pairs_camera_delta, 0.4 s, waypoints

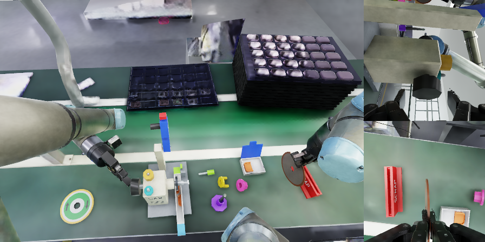R 388 141 629, 0 56 83, -99 14 -10, 4. L -187 198 648, 77 50 -40, 0 -62 -78, 66. Camera 770, 0 -56 -83

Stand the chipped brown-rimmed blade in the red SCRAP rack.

R: position x=+95 y=+3 z=-1 rotation rx=+0.0 ry=-0.2 rz=-0.4 grip=-4 | L: position x=+0 y=+0 z=+0 grip=-1
